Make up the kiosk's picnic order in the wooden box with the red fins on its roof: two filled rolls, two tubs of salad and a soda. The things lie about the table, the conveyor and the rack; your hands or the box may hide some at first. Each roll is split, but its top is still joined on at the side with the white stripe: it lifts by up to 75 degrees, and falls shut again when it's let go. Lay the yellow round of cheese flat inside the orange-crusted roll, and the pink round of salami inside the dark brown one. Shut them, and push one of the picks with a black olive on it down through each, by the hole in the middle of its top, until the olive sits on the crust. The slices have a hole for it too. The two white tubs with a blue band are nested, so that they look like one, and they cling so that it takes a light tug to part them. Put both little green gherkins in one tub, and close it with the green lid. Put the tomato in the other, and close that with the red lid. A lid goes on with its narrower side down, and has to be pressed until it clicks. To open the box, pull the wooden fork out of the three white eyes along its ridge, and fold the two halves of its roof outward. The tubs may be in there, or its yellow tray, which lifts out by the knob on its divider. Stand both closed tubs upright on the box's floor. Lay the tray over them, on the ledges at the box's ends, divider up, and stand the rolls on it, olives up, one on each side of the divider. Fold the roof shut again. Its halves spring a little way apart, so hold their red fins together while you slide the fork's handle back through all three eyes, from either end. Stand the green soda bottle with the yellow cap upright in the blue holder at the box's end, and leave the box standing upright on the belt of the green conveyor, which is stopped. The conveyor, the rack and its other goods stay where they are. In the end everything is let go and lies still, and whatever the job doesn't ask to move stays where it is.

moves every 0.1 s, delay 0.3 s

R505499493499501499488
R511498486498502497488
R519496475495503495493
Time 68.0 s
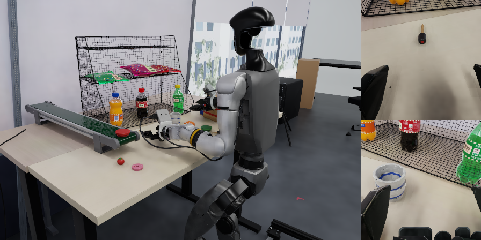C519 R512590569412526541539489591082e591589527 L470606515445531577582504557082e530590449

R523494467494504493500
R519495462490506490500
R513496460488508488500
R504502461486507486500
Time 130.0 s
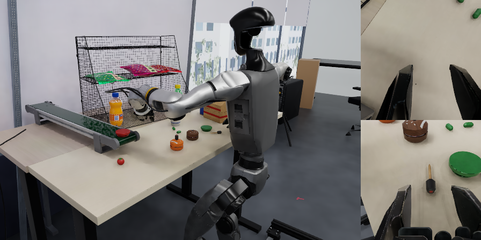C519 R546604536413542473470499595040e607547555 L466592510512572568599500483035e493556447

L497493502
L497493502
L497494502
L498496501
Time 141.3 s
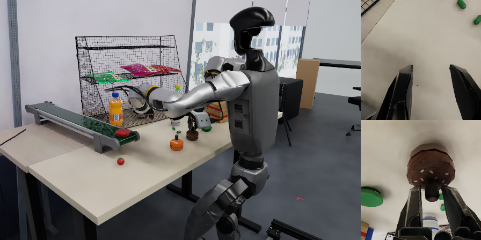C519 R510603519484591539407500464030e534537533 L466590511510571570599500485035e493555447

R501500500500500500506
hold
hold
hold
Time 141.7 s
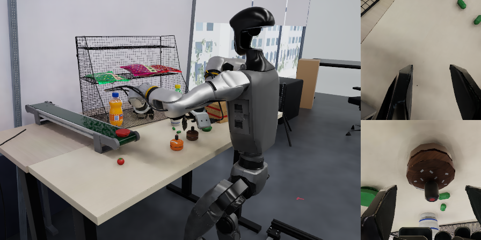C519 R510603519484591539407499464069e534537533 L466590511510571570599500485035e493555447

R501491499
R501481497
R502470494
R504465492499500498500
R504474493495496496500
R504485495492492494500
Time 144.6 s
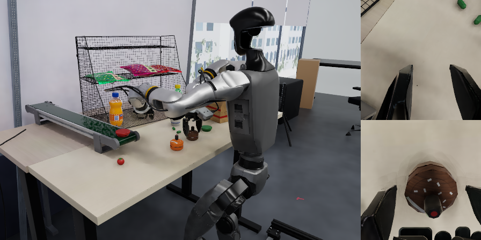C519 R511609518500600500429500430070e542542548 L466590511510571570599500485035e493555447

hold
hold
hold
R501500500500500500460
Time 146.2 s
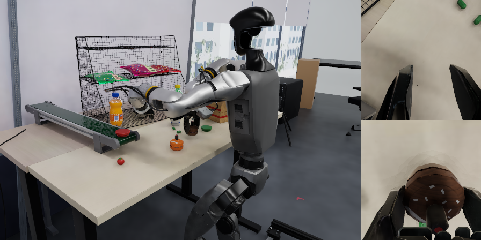C519 R510604520499600502429500430052e543540549 L466590511510571570599500485035e493555447

R509464527498486500490
R520476529498481500490
R527482532498479500490e529487514
R538493532499476500490e535491515
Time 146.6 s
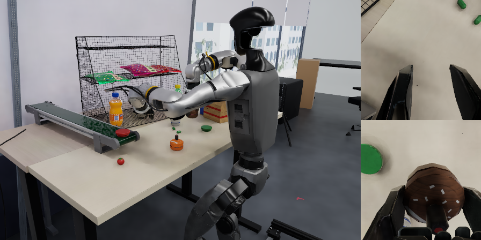C519 R511587530500600501437501422052e550531553 L466590511510571570599500485035e493555447

R546502532500474500490
R552515528500476499490
R553523522500477499490
R550531516501481500490
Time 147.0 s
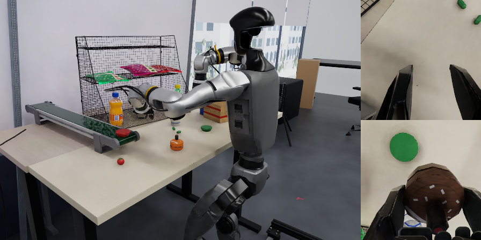C519 R521583541499600499455498411052e560529558 L466590511510571570599500485035e493555447

R546535511501484501490
R535538506502488501490
R525537506502490502490
R510533504502494502490
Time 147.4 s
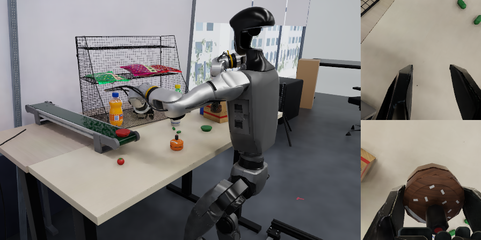C519 R540593549501600497474498403052e576534563 L466590511510571570599500485035e493555447

R502530504502497502490
R497523502
R499518502
R499509502
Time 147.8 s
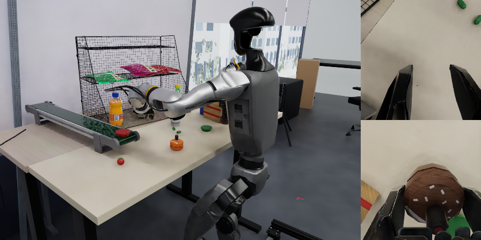C519 R550606551501600498484498401052e583541564 L466590511510571570599500485035e493555447

R500503501
hold
hold
hold
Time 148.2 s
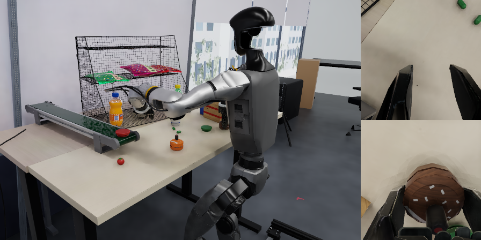C519 R549611551500600499485499401052e582545564 L466590511510571570599500485035e493555447

R501501499500500500520 L505501508502499500535
R501501499500500500520 L509503515504499499535
R501500499500500500516 L518505529508498498521
R501500500 L522505537510496499500
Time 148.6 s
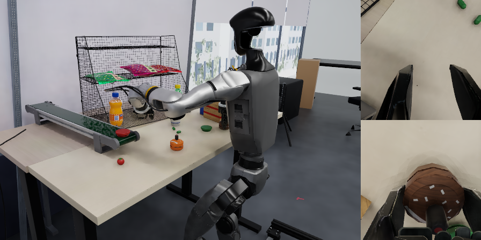C519 R549611551500600499485499401053e582545564 L466590511510571570599501486041e493556447

R500490500 L528506545513495499500
R500479500 L530505549516494499500
R500466499498503499500 L533505553517494499500
R500461497496507499500 L532504553518493499500
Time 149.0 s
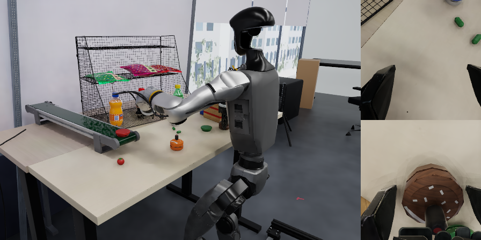C519 R549611551499600500485499401070e583544564 L472592521508564576599500489069e494561450

R498469496493514498500 L527503548516494500500
R497481496491520497500 L526505544514495501500
R493491497489526497500 L521508536510496501500
R489494499489531498500 L519511531508497501500
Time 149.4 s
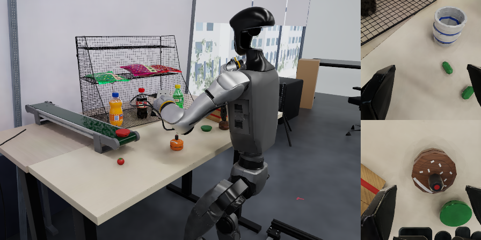C519 R548600552498600500480500402070e584538564 L483595540503547588600499497069e499573458

R481495502489533498500 L512516519504498501500
R475494504489534498500 L509520511
R469493506489534498500 L506514504
R467492507489534499500 L507506503
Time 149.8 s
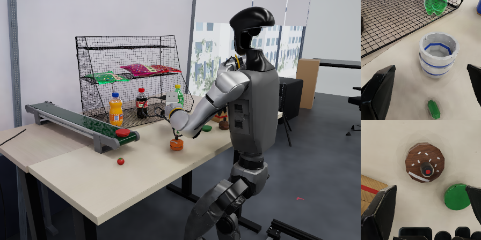C519 R545596552500599490452491413070e583536564 L489598552498536593600498503069e504579465

R464492508490534499500 L507501503
R463491509490535499500 L507500503
R461490510490535499500 L508500503
R460489510489535499500 L507499502
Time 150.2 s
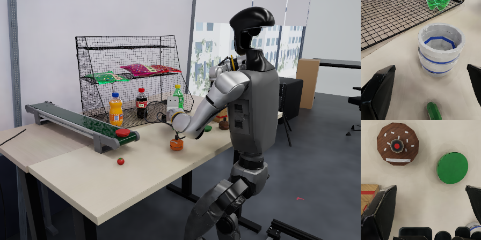C519 R535595554496598479422484439070e578537564 L489602553496535593600499505069e506581467

R459488510489535499500 L504498502
R459488512490535499500 L502499501
R460487512490535499500
R460487512490535500500
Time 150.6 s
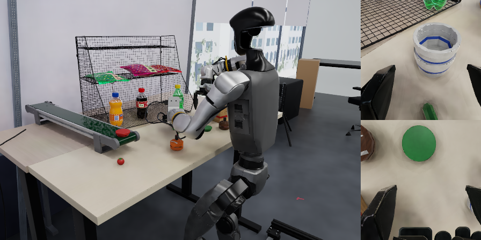C519 R522593557489595471404482476070e571538564 L491602554497535594600499504069e506581467

R461486512490535500500
R462486511490534500500
R466486511490535500500
R468487511490535500500
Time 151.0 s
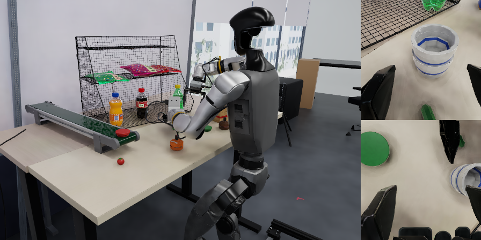C519 R509591560480592467403485518070e563540562 L491602554497535594600499503069e506581467

R474488509491535500500
R480489508491534500500
R486492506491530500500
R488495503492526500500
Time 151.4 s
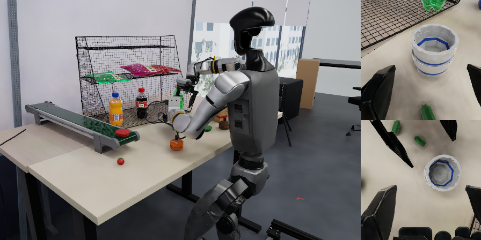C519 R498589562469590468417492556070e556541559 L491602554497535594600499503069e506581467

R490503500495518501500
R493511499496511500500
R495508498498505501500
R496501500e499506500
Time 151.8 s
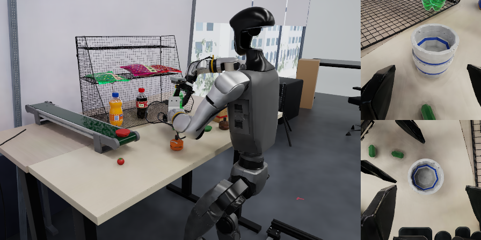C519 R494589565460587473442499581070e555540558 L491602554497535594600499503069e506581467

R497495501
R497495501
R497494501
R497496500
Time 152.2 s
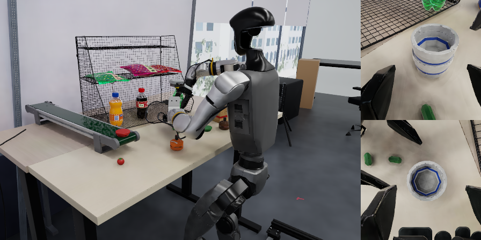C519 R493593564458586473448502585070e554543558 L491602554497535594600499503069e506581467

R498496500
R498497501
R499497501
hold
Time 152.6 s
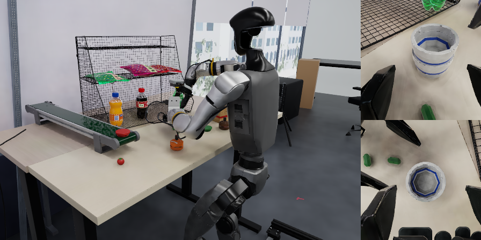C519 R493592564458586473448501585070e554543558 L491602554497535594600499503069e506581467

hold
hold
hold
R500507497 L502504507501500500500
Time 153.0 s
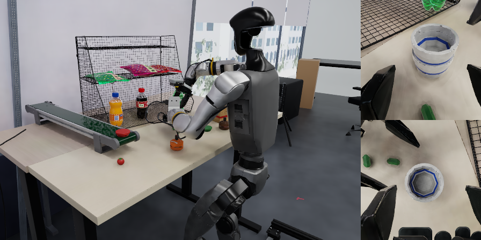C519 R492591564457586473448501585070e554543558 L491602554497535594600499503069e506581468

R500514495 L503509514
R499521494 L503513521
R497525493 L500516522
R496521494 L500514519
R496516497 L499512514
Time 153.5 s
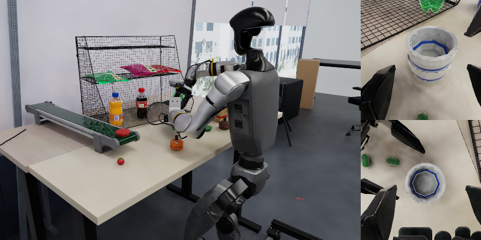C519 R492594564457587474448500585070e554544558 L492604558498534594600499503069e507581471

R499510501 L498508506
R500506501 L499504502
R501504501
R501504501
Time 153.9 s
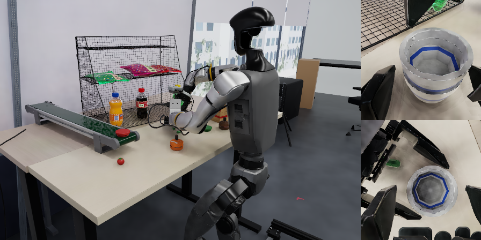C519 R491600561457586473447501585070e553547557 L492608564497534594600499504069e509580478

R501504499
R502504499
R502503499
R501502500
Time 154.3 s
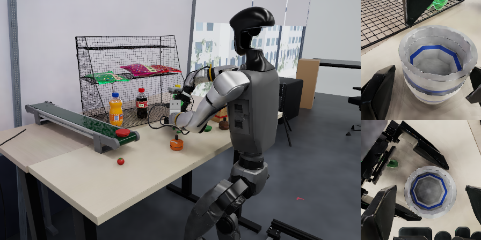C519 R491600562457586473448500585070e553548557 L492608564497534594600499504069e509580479

hold
R500500500500500500460 L500500500500500500460
R500500500500500500460 L500500500500500500460
R500500500500500500460 L500500500500500500460
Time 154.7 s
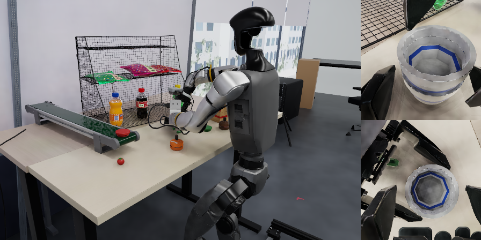C519 R491601562457586473448501585070e553548557 L492608564497534594600499503069e509580479

R500500500500500500460 L500500500500500500460
R500500499500500500460 L500500500500500500460
R500500500500500500460 L500500500500500500460
hold
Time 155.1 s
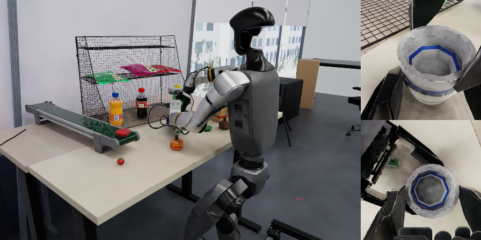C519 R491601562457586473448501585051e553548557 L492608564497534594600499503051e509580479

hold
R500493500
R500486500
R500479500
R499475500 L499502499
R498474499 L498504498
R498475499 L499502498
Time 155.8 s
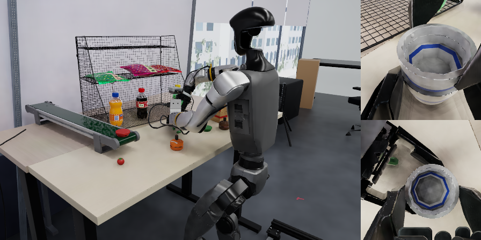C519 R492599562458587474448500585051e553547557 L492607565498533594600499502051e509580479

R499483498
R498491497
R499496498
R498496499
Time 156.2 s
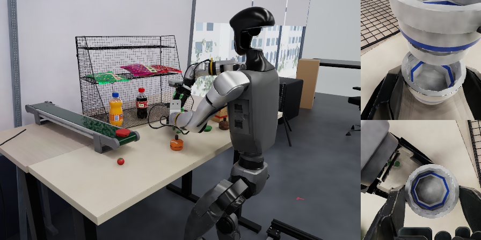C519 R492592563458587475448499586051e554543558 L492608564497534594600499503051e509580479

R498496498
R498496498
R498496498
R498497499
hold
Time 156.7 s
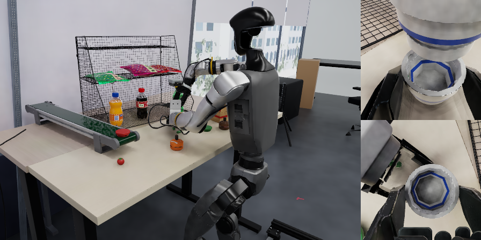C519 R492591562458587475448500585051e554542558 L492608564497534594600499503051e509580479

hold
hold
hold
R508496504
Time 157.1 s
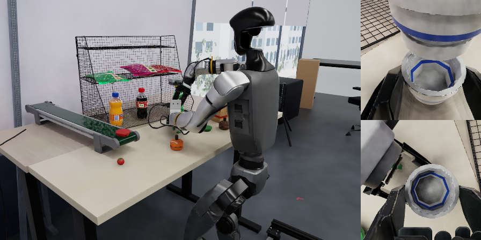C519 R491590562457587474448500585051e554542558 L492608564497534594600499503051e509580479

R516492509
R529498513499505500490 L500493493
R538506513498511501490 L500486485
R542513512498515501490 L499476470
R540515508497515501490 L499469461
R528520504498511501490 L496469449
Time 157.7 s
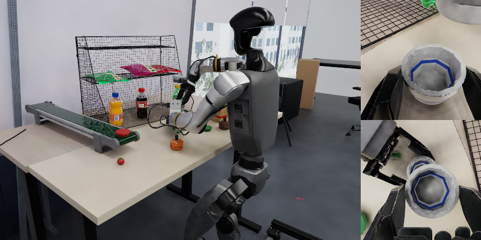C519 R498588567456586477453499588051e561540561 L492608562497535594600500503051e508580476

R520525502498507501490 L495470445502502499490
R508528500499503501490 L492474441503502499490
R503530501 L491480440503501499490
R500525501 L489484439503501499490
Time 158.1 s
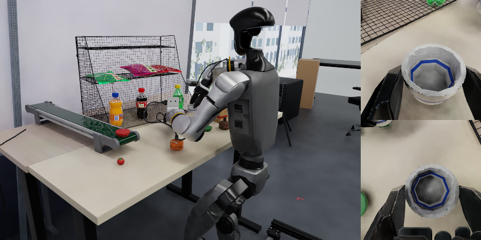C519 R512594573452586484470501595051e575542564 L489601546496537593600500504051e506580460

R502521502 L486483439504501501490
R502512502 L484487438504500501490
R502507502 L482488438504500501490
R503504502 L480490436504499501490
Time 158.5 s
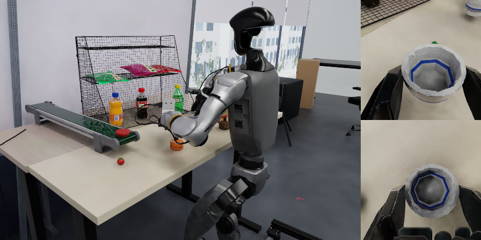C519 R513604572450585482471503596051e576546564 L486598519498539592600498503051e509574438

R503504502 L478491434503499502490e520485477
R503504501 L479493439502499502490
R503504501 L479494443501498503490
R503503501 L483504453501498502490
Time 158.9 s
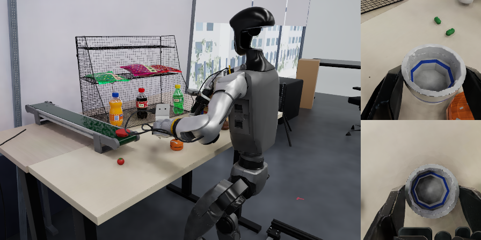C519 R513604572450585483471503596051e576547564 L483597499499537593600497502051e515567426

R502502501 L486511461
L489521475
L494530483
L497528490
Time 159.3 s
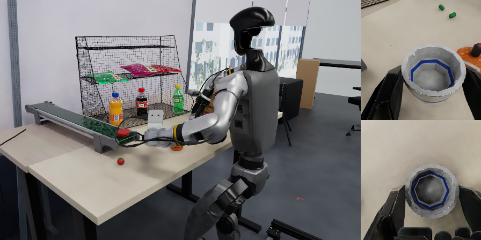C519 R513605572450585483471502596051e576547564 L478597482499535594600498502051e519566423

L499523491497499500490
L499513492497499500490
L499507493
L499503494
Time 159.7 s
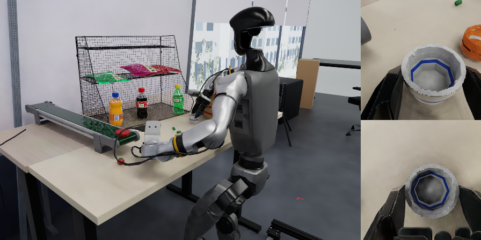C519 R514605572450585483471502596051e576547564 L476605479498533594600499502051e518571427

L499502494
L499502495
L499501495
L499501495
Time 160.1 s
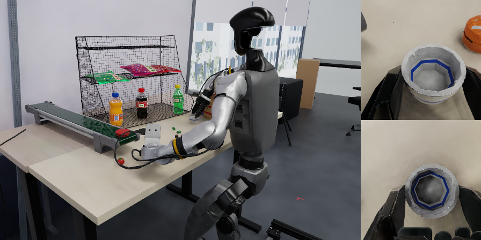C519 R514605572451585483471502596051e577547564 L476607478498535594600499502051e518572428

L499500496
L498499498
hold
hold
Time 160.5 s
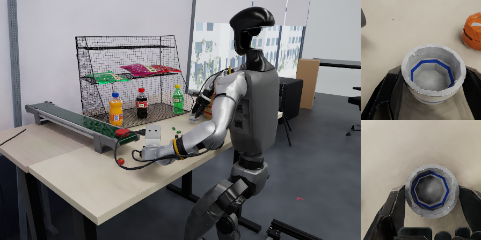C519 R514605572451585483471502596051e577547564 L476608477498535593600499503051e518572428

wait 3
R500500500500500500520 L500500500500500500520
R500500500500500500520 L500500500500500500520
R500500500500500500517 L500500500500500500516
hold
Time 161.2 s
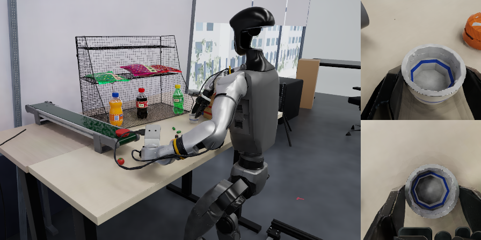C519 R514605572451585483471502596052e577547564 L476608477497536593600499503052e518572428

hold
hold
hold
R502490500 L500492495
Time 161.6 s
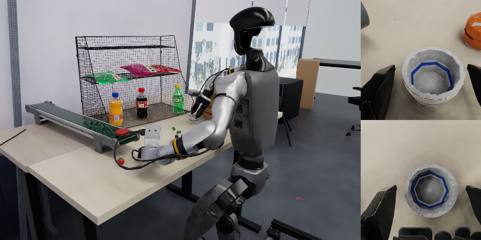C519 R514605572450585483471502596070e577547564 L476608477497536593600499503069e518572427

R504479501 L500483490
R507461502500499501500 L499473485499500500500
R507449501499498503500 L495467485499499500500
R505444502496496510500 L485475485494495499500
R499446500493493517500 L476485485491492498500
R495453500493492518500 L466494483484487497500
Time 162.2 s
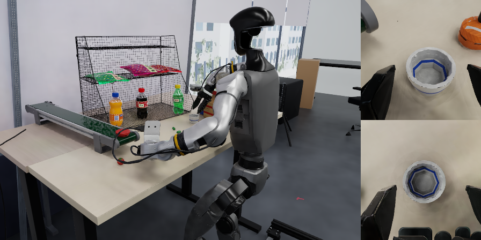C519 R517594576450585486472499596070e580542564 L476601471497538592600499504069e518566424

R493459501494493517500 L461498479479483496500
R495475500496496510500 L459500478478482495500
R496485500498499506500 L460499478479483496500
R497494498 L466504478481484495500
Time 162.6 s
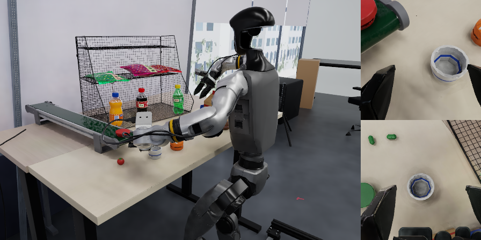C519 R517579576438575476464500593070e585538563 L466597465488555583599498516069e515558422

R498495498 L471507477482486496500
R497495498 L480516483488491497500
R497495498 L489524486492494498500
R498497499 L496520490495497498500
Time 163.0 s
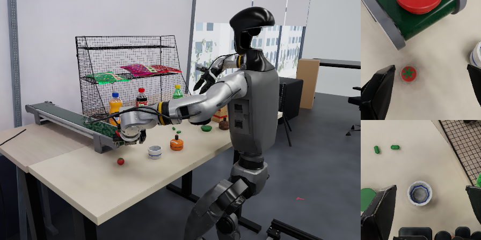C519 R516576576435572475463500593070e586537563 L453595460478571567595500532069e509552425

L499511493497499499500
L499503496
L499501498
hold
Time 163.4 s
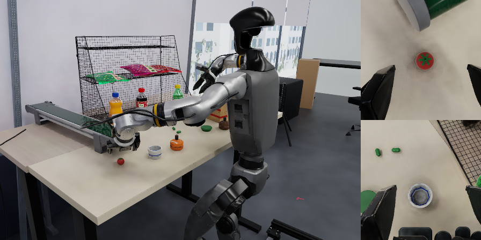C519 R516575576435571474463500593070e586537563 L451601457476576561593499537069e506554428

hold
hold
hold
hold
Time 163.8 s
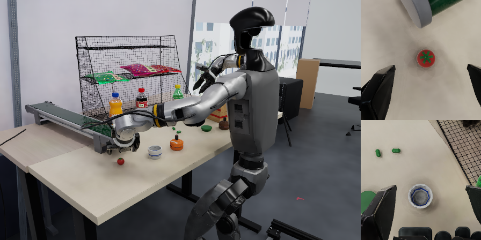C519 R516575576434571474463500593070e586537563 L451601456476576561593500537069e506554428

hold
L498507503500500500480
L495513507500500500480
L494520508499500500488
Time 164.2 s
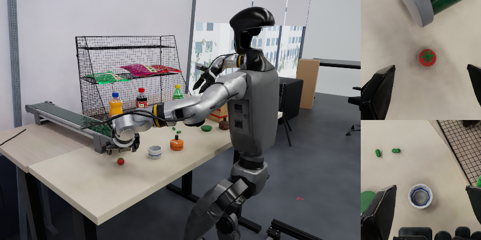C519 R516575576434571474463500593070e586537563 L450601456476576560593500537069e506554428

L495523506
L497521503
L498516502
L499509500
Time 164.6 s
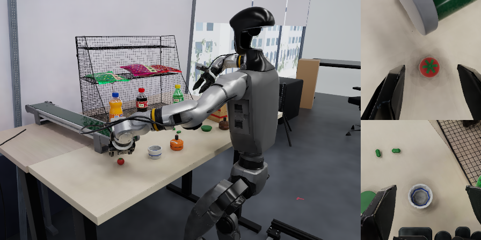C519 R516575576434571474463500593070e586537563 L448607460476575561593499537049e504558431

L499504500
hold
hold
hold
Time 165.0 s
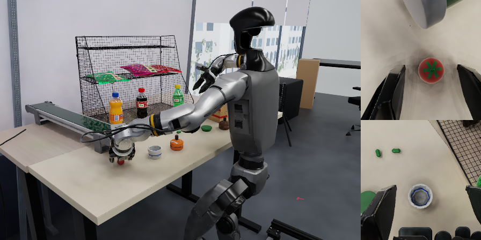C519 R516575576434571474463500593070e586537563 L448611460477576560593500537049e503561434

hold
L500500500500500500460
L500500500500500500460
L500500500500500500465
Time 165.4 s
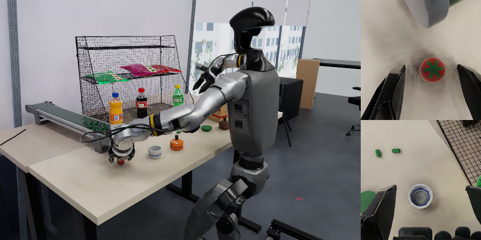C519 R516575576434571474463500593070e586537563 L448611460476577560593500537049e503561434

L500500500500500500477
L500500500500500500477
L500500500500500500477
L500490500
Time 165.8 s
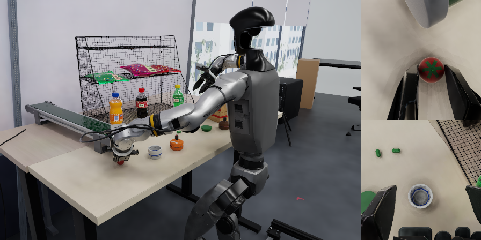C519 R516575576434571474463500593070e586537563 L448611460477577560593500537024e503561434

L500480500
L502469502
L503462504500500500490
L513468509496502498490
L520472515492505498490
